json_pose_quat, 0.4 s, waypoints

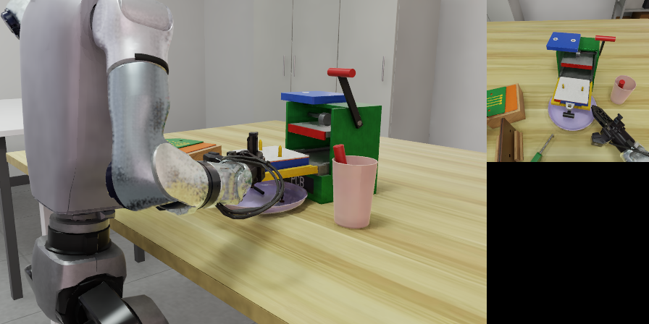R 266 -51 109, 82 57 0, 1 -1 -100, 8. L 256 337 130, 91 19 -37, 21 57 80, 23. Camera -265 -676 291, 61 76 -22, 78 -62 0
{"right": {"position": [0.266, -0.051, 0.109], "rotation": [0.624, -0.627, 0.324, -0.335], "gripper": 0.008}, "left": {"position": [0.256, 0.337, 0.130], "rotation": [0.457, 0.332, 0.758, 0.326], "gripper": 0.023}}

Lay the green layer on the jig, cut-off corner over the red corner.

{"right": {"rotation": [0.625, -0.626, 0.324, -0.335]}, "left": {"position": [0.220, 0.348, 0.124], "rotation": [0.440, 0.387, 0.649, 0.485], "gripper": 0.024}}
